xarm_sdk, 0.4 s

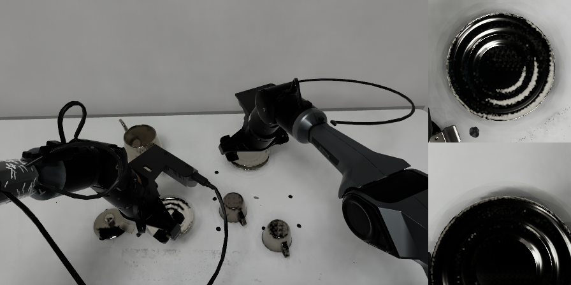R 558 -75 27, 38 17 -91, 38 -92 -1, 93. L 369 115 57, 21 -18 -96, -64 -77 0, 99. Camera 16 3 620, 69 0 -72, -2 -100 -2
right.set_servo_cartesian([558.1, -74.7, 27.0, -179.4, -24.7, 22.3])
right.set_gripper_position(790)
left.set_servo_cartesian([369.0, 114.9, 57.4, 179.7, -15.9, -39.9])
left.set_gripper_position(844)

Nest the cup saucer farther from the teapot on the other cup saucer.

right.set_servo_cartesian([559.0, -75.9, 25.0, -179.7, -24.9, 22.2])
right.set_gripper_position(444)
left.set_servo_cartesian([368.8, 114.7, 57.2, 179.7, -15.9, -39.9])
left.set_gripper_position(850)
